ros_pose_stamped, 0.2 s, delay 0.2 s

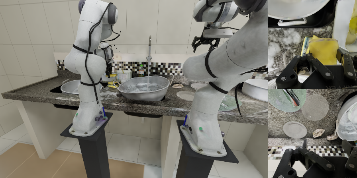R 345 -358 573, 46 1 -89, 0 100 1, 88. L 599 424 302, 21 0 -98, 98 3 21, 61. Camera -538 -53 628, 91 17 -37, 18 -98 0
right_pose: {position: {x: 0.3446, y: -0.3578, z: 0.5733}, orientation: {x: 0.001, y: 0.972, z: 0.004, w: 0.234}}
right_gripper: {position: 0.0884}
left_pose: {position: {x: 0.5991, y: 0.4237, z: 0.3017}, orientation: {x: 0.694, y: 0.712, z: 0.075, w: 0.074}}
left_gripper: {position: 0.0606}

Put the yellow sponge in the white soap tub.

left_pose: {position: {x: 0.6020, y: 0.4238, z: 0.3034}, orientation: {x: 0.694, y: 0.712, z: 0.075, w: 0.073}}
left_gripper: {position: 0.0204}
